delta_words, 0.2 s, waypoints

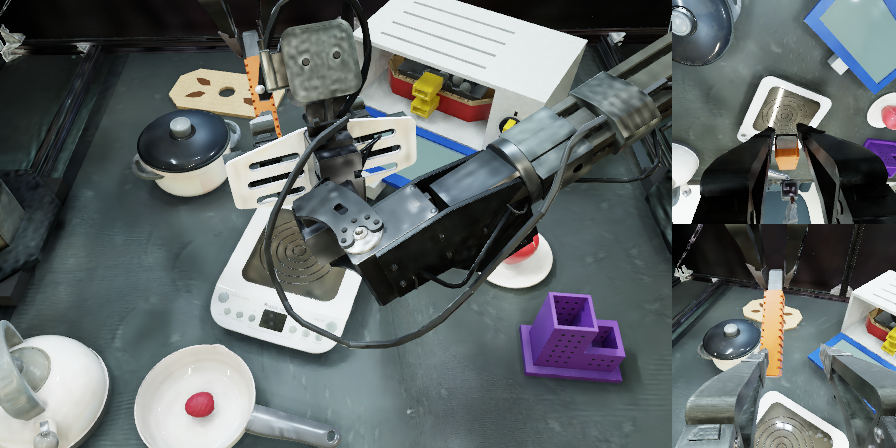R -45 334 404, -29 21 93, 95 0 30, 40. L -95 330 511, 8 99 -9, 98 -6 18, 16. Camera 559, -2 77 63, 100 2 0

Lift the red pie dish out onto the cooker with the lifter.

R left 7 down 6 away 7 tipaway 2 cw 1 tipleft 1 open 1 L right 6 down 2 away 3 tipnear 2 ccw 2 tipleft 2 close 15
